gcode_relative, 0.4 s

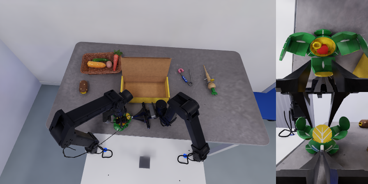R 192 78 36, -25 96 -7, 97 25 -3, 6. L 171 143 81, 0 -9 -100, 97 24 -2, 40. Camera -160 45 957, 50 2 -86, 7 -100 2

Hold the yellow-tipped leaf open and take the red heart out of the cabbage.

T1 G91 G1 X0.1 Y0.1 Z2.3 A0.1 B-0.1 C-0.1 S0.0
T2 G91 G1 X0.6 Y-0.3 Z-31.5 A-0.7 B-0.6 C-2.0 S40.7
